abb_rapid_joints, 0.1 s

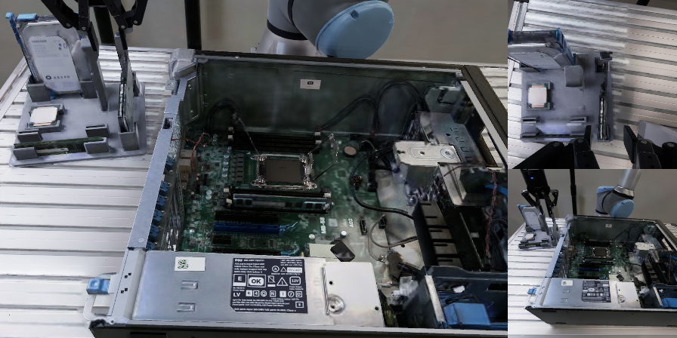R joints 22 -102 125 -110 -99 -77, 220 -302 184, -17 -2 -98, -15 99 1, 39. Camera 764 -118 497, -68 5 -73, 2 100 5
MoveAbsJ [22.4,-102.3,124.6,-110.2,-99.4,-76.9], vmax, fine, tool0;
g_MoveTo 39.3;

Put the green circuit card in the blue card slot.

MoveAbsJ [20.8,-99.2,129.6,-118.2,-99.6,-77.6], vmax, fine, tool0;
g_MoveTo 38.8;
